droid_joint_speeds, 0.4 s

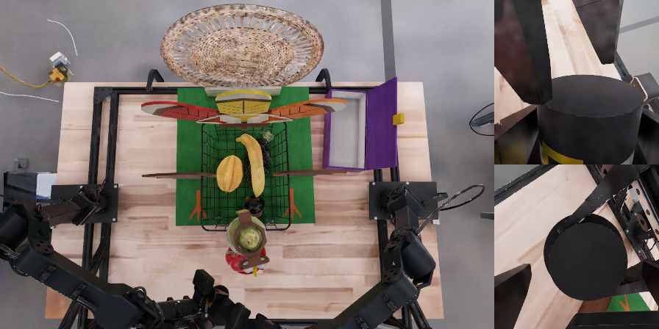R joints 39 125 119 -47 35 -26, -265 30 216, 13 74 -66, 55 50 67, 78. L joints -40 99 76 -24 -22 -11, -256 62 191, -14 -73 -67, -94 30 -13, 61. Camera -2 -3 920, 13 -1 -99, 0 -100 1

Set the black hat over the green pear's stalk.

[0.06, -0.07, 0.03, -0.13, 0.04, 0.06, 0.02, 0.00, 0.00, 0.00, 0.00, 0.00, 0.00, 0.75]
